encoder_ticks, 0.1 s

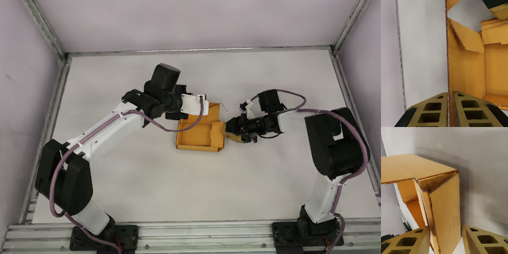R joints 14 108 53 -9 -51 32, 327 -88 43, 8 82 -56, -6 -56 -83, 28. L joints -32 94 75 -27 10 68, 368 34 184, 48 -51 -72, -80 8 -59, 1. Camera -141 21 943, 49 2 -87, -1 -100 -3
2211,3280,2654,1948,1466,2409,28,1679,3121,2904,1739,2158,2821,1

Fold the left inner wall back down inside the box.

2211,3280,2654,1948,1466,2409,27,1690,3169,2939,1735,2167,2830,0
